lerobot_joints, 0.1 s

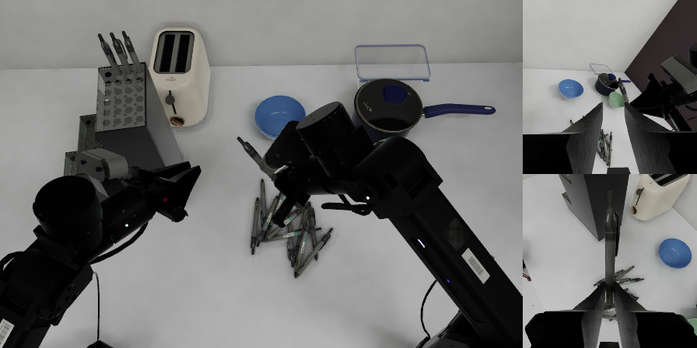R joints 42 96 120 -76 -7 -13, 289 -23 300, 33 52 -79, 84 -55 -1, 10. L joints -26 56 70 -28 18 -26, 272 112 368, 69 -68 -25, -51 -70 50, 25. Camera 0 0 902, 44 1 -90, 0 -100 -1
{"right_j1.pos": 42.0, "right_j2.pos": 95.8, "right_j3.pos": 120.3, "right_j4.pos": -75.8, "right_j5.pos": -7.5, "right_j6.pos": -12.6, "right_grip.pos": 11, "left_j1.pos": -26.1, "left_j2.pos": 55.8, "left_j3.pos": 70.0, "left_j4.pos": -27.8, "left_j5.pos": 17.9, "left_j6.pos": -25.8, "left_grip.pos": 28}

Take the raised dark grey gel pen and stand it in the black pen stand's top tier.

{"right_j1.pos": 42.5, "right_j2.pos": 96.2, "right_j3.pos": 121.8, "right_j4.pos": -73.8, "right_j5.pos": -8.0, "right_j6.pos": -6.9, "right_grip.pos": 0, "left_j1.pos": -32.3, "left_j2.pos": 56.2, "left_j3.pos": 67.6, "left_j4.pos": -23.7, "left_j5.pos": 11.6, "left_j6.pos": -32.6, "left_grip.pos": 29}
